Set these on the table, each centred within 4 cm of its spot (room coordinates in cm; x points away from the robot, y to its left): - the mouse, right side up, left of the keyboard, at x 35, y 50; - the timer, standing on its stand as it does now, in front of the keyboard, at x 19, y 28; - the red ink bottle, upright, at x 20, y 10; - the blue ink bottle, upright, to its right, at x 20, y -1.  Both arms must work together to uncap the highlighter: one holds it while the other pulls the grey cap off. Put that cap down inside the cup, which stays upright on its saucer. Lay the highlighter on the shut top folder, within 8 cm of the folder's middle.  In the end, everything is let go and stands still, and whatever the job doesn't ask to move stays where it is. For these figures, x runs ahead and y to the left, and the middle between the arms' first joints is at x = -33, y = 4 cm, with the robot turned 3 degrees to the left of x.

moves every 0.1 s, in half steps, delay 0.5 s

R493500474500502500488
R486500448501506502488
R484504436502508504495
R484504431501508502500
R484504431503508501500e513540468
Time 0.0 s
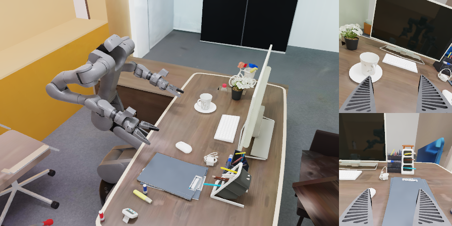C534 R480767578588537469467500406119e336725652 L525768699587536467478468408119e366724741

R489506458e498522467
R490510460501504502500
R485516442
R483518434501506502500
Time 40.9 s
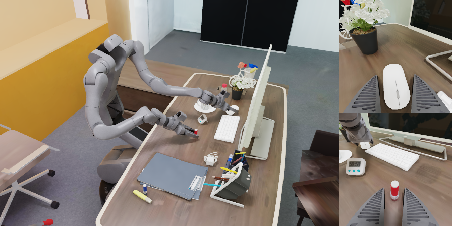C534 R545804631577559524529501404048e404759581 L620805710567557547558499419088e485748702

R506490503
R505494504
R502496504
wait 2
R486476496 L497496499
R470456491 L494492497
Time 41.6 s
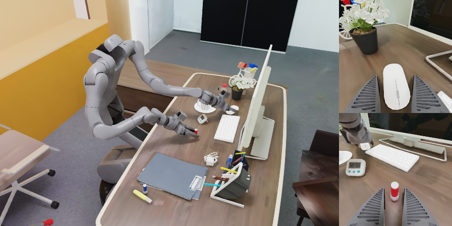C534 R545804631578558524529501404048e404759581 L620805710567558547558499419089e485748702

R455458479499502503506 L493490495
R445466473497504504506 L491492496
R443468469497506504500 L491492496
R459488483 L492496498
R460504471499506503500 L492494498
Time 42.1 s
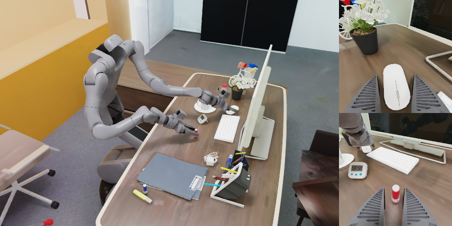C534 R545799631579556525529501404048e403759581 L620804710567557547558499419089e484748701

R455504449498514501500 L492490498
R449504443500518500500e430494508 L491488496
R462504466501512502500e449498511 L492494498
R463508465500512500500 L492492498
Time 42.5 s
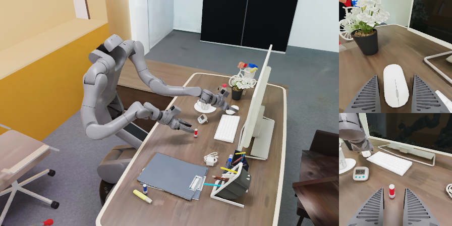C534 R537789626580556522526501403053e396757578 L619802709567557547558499419089e483749701

R461504448499516498500 L489488497
R454508438500520500500 L488486495
R465508460500514500500 L491492496
R467508463500514500500 L491490496
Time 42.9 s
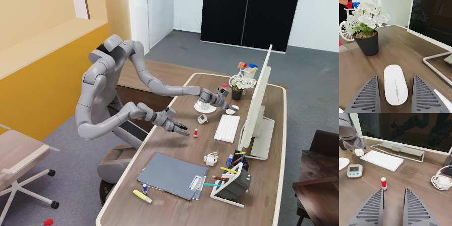C534 R529789617582556514517500401053e386755577 L618800708567557547558499419089e482749700

R464502444499518498500 L488486495
R456504438499520498500 L487484493
R465508460500514500500e455492522 L491490496
R466508461500514500500e458492527 L491488496
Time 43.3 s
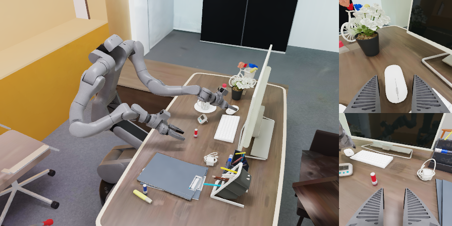C534 R522789607583555505506500400053e375753578 L617798707567557547558499419089e481750699

R461502448500518500500 L488484495502502499500
R455504440502520499500 L487482493
R467504459502514499500 L490492498
R467506459500514500500 L492488498502502499500
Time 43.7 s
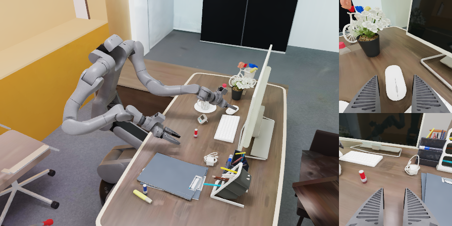C534 R515789597584554495495499400053e365750581 L615796706567557547558499419089e480750698

R464502444499520498500 L489482497504504498500
R456502438499522498500 L488482495
R469502458499514498500 L491492496
R468504456499516498500e469490532 L491488496502504499500
